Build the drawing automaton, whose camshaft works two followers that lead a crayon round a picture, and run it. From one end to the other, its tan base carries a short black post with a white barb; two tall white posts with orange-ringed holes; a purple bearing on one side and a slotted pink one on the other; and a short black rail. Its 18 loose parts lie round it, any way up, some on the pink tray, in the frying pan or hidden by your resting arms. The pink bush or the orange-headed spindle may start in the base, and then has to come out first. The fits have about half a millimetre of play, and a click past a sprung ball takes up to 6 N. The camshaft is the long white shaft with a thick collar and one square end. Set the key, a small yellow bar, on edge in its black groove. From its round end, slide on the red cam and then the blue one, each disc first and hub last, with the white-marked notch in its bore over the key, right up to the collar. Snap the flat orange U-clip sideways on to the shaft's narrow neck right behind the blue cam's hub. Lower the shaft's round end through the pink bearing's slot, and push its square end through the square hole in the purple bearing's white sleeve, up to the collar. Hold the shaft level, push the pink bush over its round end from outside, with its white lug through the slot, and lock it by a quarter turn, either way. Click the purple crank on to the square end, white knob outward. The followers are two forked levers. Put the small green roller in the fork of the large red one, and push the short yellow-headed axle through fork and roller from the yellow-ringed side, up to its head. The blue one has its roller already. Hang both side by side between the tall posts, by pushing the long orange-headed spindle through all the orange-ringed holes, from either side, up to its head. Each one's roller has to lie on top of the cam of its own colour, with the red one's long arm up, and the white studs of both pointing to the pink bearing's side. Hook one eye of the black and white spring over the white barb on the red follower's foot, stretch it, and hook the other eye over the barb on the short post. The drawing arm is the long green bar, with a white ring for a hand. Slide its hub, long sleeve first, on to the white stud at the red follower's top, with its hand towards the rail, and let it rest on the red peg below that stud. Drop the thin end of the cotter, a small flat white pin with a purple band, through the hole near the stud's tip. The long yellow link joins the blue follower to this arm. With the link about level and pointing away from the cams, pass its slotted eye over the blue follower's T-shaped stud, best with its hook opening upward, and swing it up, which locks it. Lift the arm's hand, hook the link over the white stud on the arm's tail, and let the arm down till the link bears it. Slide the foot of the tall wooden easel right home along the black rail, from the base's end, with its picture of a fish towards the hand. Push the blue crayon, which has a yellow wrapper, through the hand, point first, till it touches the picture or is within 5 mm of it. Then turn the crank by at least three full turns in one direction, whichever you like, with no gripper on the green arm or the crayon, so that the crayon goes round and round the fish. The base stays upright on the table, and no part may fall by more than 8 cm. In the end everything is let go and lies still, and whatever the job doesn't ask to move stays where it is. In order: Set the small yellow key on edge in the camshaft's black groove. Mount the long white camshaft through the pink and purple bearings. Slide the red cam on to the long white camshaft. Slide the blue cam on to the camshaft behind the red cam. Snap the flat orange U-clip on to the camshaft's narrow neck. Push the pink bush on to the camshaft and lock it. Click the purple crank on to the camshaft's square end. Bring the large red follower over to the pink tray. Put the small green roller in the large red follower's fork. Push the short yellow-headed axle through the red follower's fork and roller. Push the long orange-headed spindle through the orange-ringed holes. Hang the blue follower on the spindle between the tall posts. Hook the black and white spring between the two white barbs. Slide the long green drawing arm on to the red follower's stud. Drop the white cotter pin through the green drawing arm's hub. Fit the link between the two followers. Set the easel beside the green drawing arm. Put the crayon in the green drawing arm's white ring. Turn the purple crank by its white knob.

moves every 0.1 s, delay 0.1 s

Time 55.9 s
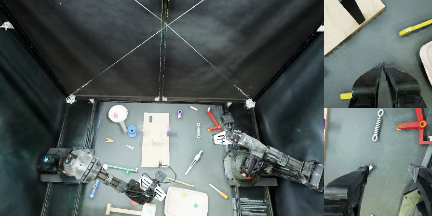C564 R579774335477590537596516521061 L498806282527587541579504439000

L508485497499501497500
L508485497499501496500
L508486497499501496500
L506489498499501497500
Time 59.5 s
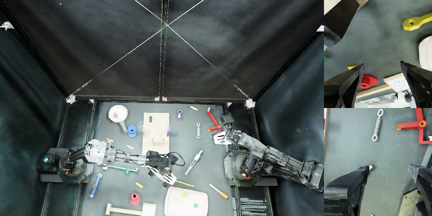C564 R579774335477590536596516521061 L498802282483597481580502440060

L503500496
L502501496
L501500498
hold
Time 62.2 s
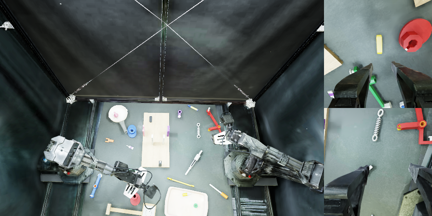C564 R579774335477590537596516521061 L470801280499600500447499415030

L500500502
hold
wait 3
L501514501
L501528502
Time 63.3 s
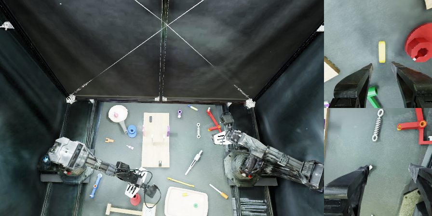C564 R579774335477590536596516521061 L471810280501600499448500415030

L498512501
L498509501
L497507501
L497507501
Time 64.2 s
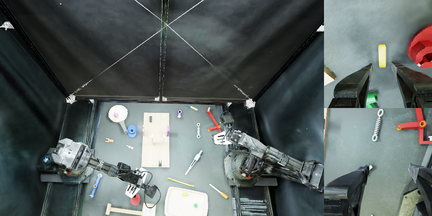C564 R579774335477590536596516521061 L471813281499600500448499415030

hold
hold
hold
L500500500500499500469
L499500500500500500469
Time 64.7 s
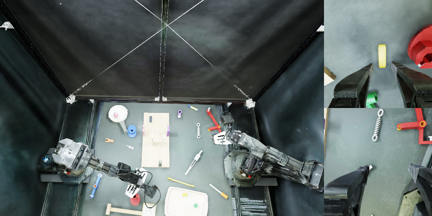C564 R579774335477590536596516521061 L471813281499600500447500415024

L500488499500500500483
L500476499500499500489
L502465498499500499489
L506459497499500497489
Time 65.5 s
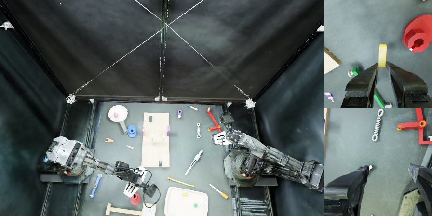C564 R579774335477590536596516521061 L469805281496600501448499415012

L507490497499500497490
L506491497499500497490
L505492498499500497490
L503495498
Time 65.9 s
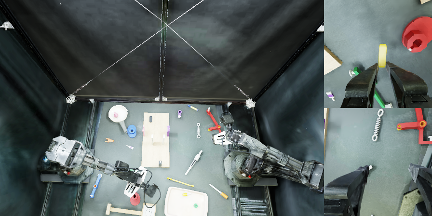C564 R579774335477590536596516521061 L470803281498600500448499415012

L502498499
L502498499
hold
hold
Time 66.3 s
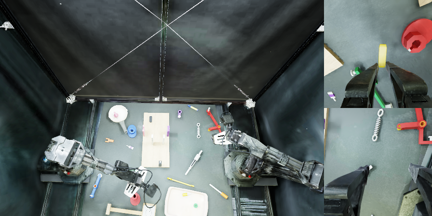C564 R579774335477590536596516521061 L471802281499600500448499415012

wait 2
R489501493501487490491
R479503487502474481491
R468501481503464476485
R466500479505463475490
R465499477507463475485
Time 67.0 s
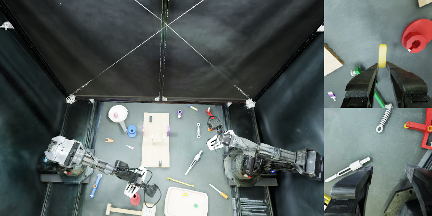C564 R572776330488594532587494549046 L471802281499600500448499415012

R465500474509462475490
R464501470511463476485
R464502466512463477490
R465502461514463478492
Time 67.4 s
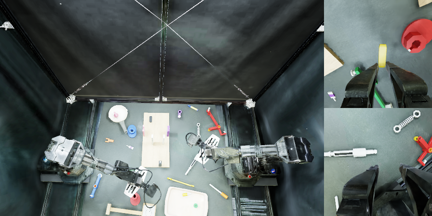C564 R560778321502592539549465580028 L471802281499600500448499415012

R466502457515463480500
R469503450517463481500
R470504445518463482500
R475505439519464483500 L507501499499499500490
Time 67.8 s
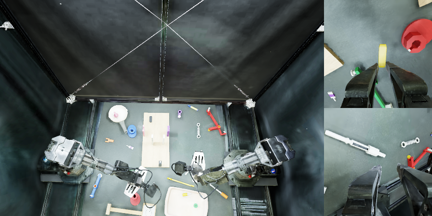C564 R549782305504582557498443582023 L471802281499600500448499415012

R479505435520464485500 L514501498498498500490
R486505433521465487500 L528503494494494498490
R491505431521466490500 L539505493491491497490
R495501455513479495500 L554505490486485495490
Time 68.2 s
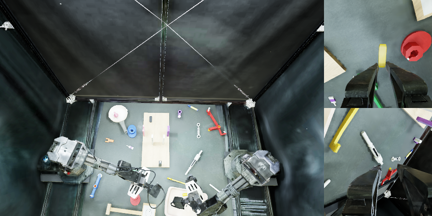C564 R543786283490566574452431555023 L477801278502600495451497413012

R498496479506491499500 L565505488482481493490
R497492497 L571502487477474491490
R497492501 L573500488473469489490
R497492501 L575493497471464488490
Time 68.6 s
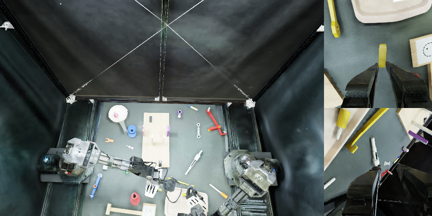C564 R542788274482560578443429542023 L499801273516595474472479406011

R498493501 L577488505470462487490
R499493500 L576484520471461487490
R499494500 L575482531472460488490
R499495499 L548488525483473492490
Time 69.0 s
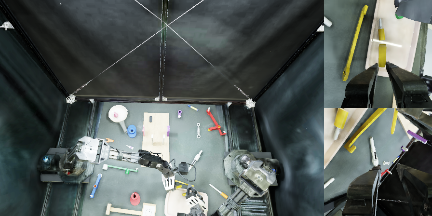C564 R542787274483560578443429541023 L526797274545578457508448415011

R500497500 L522496514492487497490
R500498500 L507501503498497499490
L502502499
L501502499
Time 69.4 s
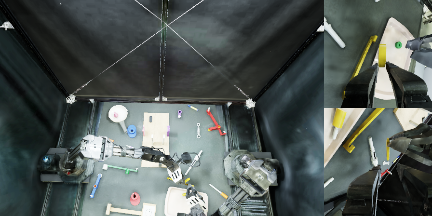C564 R542786274482560578444429542023 L534795279556571458520439423011

hold
L500502499
L500502499
hold
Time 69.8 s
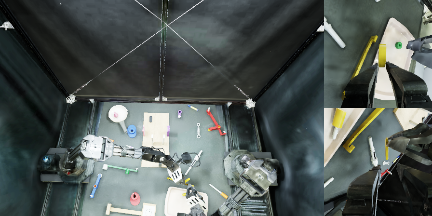C564 R542786274482560578444429542023 L534795279556571458521439424011

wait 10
R496507508500500499500
R491515516499501497500
R492517520
R495517522
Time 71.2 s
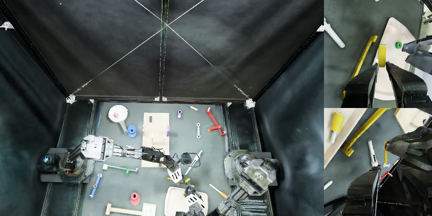C564 R540788276482562577444430544023 L534795279556571458520439424011

R499515516
R501512510
R501509509
R500508508 L501498500
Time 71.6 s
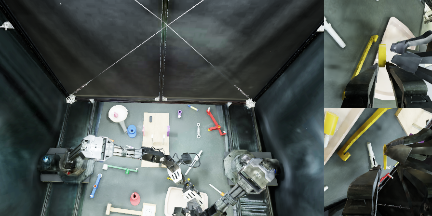C564 R539790280483562576443431544023 L534796279556571458520439423011

R500507507
R500507506 L501498501
R500506506
R500506506 L501498501
R499505506
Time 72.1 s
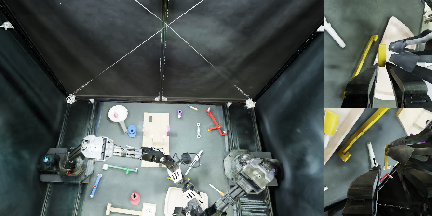C564 R539791280483562577442431543023 L534796279556572458520439423011

R499503504 L501498500
R499503504 L501498500
R499502504 L501498500
R499502504 L501498500
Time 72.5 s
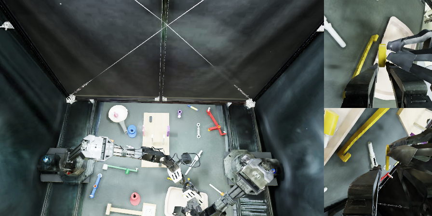C564 R540792281484561577442431543022 L534796279556572458520439423011

R499502502 L501498500
R499501503 L501497499
R498501503 L501498499
R498501503 L501498499
R498501502 L501498499
R498502503 L501498499
R498501503 L501498499
R498501503 L501498500
R501496495 L501498499
R503490488
R504487481 L501498499
R504485477
R505486474
R506486473
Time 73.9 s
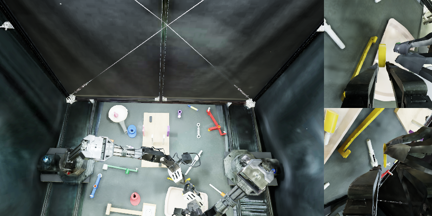C564 R540788278485561578443430544022 L535795279557571458520439424011

R505491480
R504495486
R504497490
R503498491
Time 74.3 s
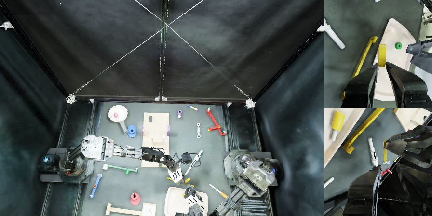C564 R541786274485561578443430544022 L535795279556571458520439424011

R503498491
R503498491
R502498493
R501499496
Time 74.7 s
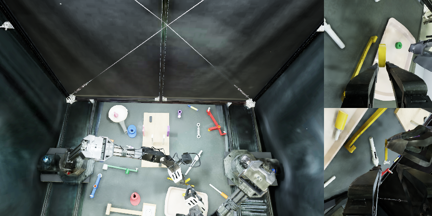C564 R541786273485561578443430543022 L535795279556571458520439424011

hold
hold
hold
R499509511504498503500
R497518522508496506500
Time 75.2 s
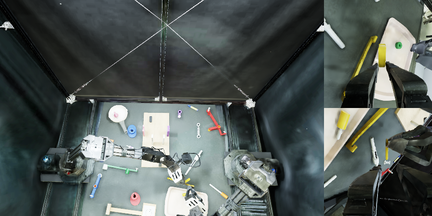C564 R541786272484561578443430543022 L535795279556571458520439424011

R497521527507497505500
R496518526504498502500
R497513522
R498509518
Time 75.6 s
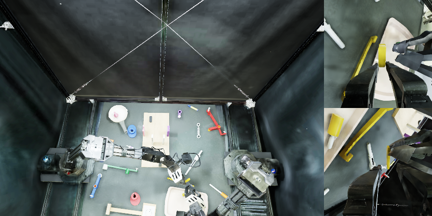C564 R540791278477556580444425537022 L535795279556571458520439424011

R500506511
R500504509
R501503508
R501503509
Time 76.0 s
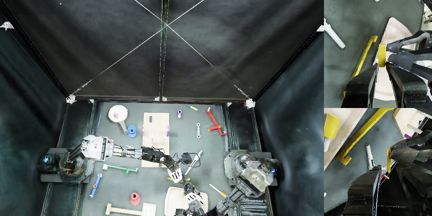C564 R539792280477556580444425536022 L535796279556571458520439423011

R501503508
R500502508
R500502506
R500501505
R499500503
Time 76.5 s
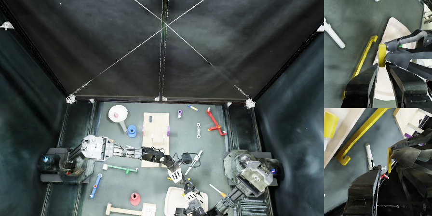C564 R540793281478555580444425536022 L535796279556571458520439423011

R500500502
hold
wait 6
R500500501500500500478
R500500500500500500478
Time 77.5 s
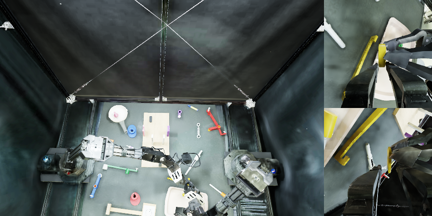C564 R540793282478555581445425536017 L535796279556571458520439423011

R501500499500500500489
R501500497
R501499497
R501500498
R501499497
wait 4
L500500500500500500516
L500500501500499500516
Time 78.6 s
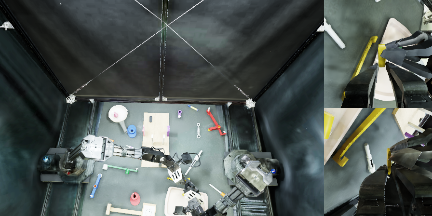C564 R540793282479555581445425536005 L535795279556571458520439423012

L494494504500500500512
L490487509
L483480514
L479477519
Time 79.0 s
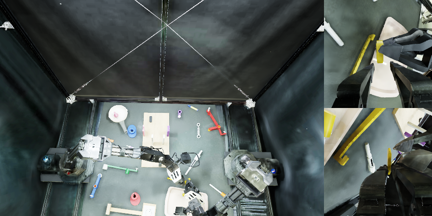C564 R540793282478555581445425536004 L533792279556571457520438424025

L485485519
L492496515
L496505508
L497505507
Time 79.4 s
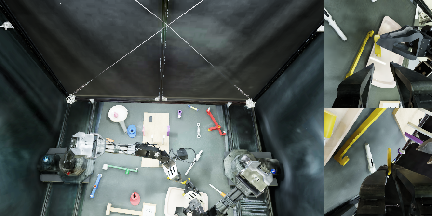C564 R540793282478555581445425536004 L529786282557570457520438424025

L498504506
L498505507
L499504506
L500502505
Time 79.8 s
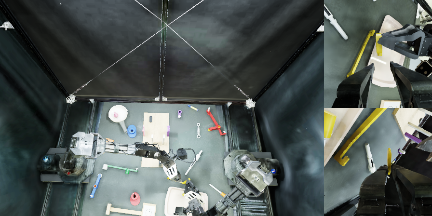C564 R540793282478555581445425536004 L528787282556571457520438424025

L500502503
hold
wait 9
R508506519489500487497 L480482501503504501500
R516511538479501474497 L460464503506507501500
